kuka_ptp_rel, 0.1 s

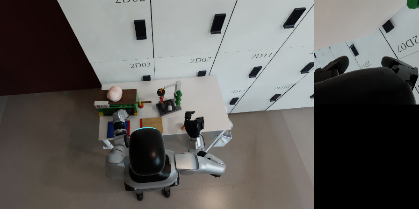R joints 4 -54 49 -7 -83 72 -32, 275 -259 129, 76 -53 -39, 65 57 50, 57, tips -18 50 129, -19 117 126, -50 44 58. L joints -44 1 22 40 -16 54 38, 421 132 42, 70 -63 -33, 36 72 -60, 36, tips 10 61 124, 12 105 131, 46 41 54. Camera -126 -34 1085, 46 -1 -89, -7 -100 -2

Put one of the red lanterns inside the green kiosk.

R: GRIP(62.6)
L: PTP_REL {A1 -0.05, A2 0.14, A3 -0.27, A4 0.24, A5 0.03, A6 -0.05, A7 -0.11}
L: GRIP(43.6)
